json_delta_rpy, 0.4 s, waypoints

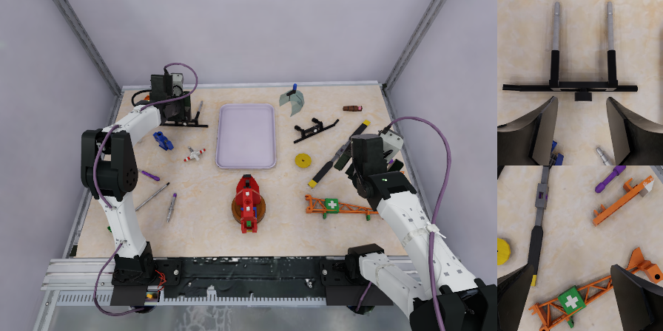R 265 -327 154, 67 -39 -64, -56 -82 -8, 87. L 541 253 84, 72 -4 -69, -6 -100 0, 54. Camera -114 -18 855, 49 2 -87, 0 -100 -2

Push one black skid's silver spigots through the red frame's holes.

{"left": {"position": {"x": 0.0, "y": -2.0, "z": -10.0}, "rotation": {"roll": -0.1, "pitch": -0.6, "yaw": 0.0}}}
